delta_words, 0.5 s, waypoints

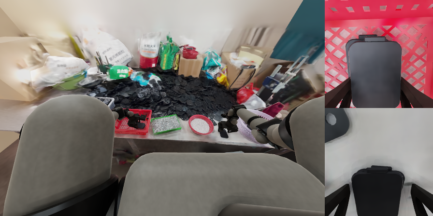R 500 663 380, 1 100 -2, 99 -1 -11, 72. L -206 653 430, 26 97 -3, -10 -1 -99, 54. Base. Camera 677, 0 72 70, 100 0 0

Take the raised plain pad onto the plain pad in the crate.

R away 1 tipaway 0 open 1 L right 2 down 1 away 1 tipaway 0 close 11 B500500500
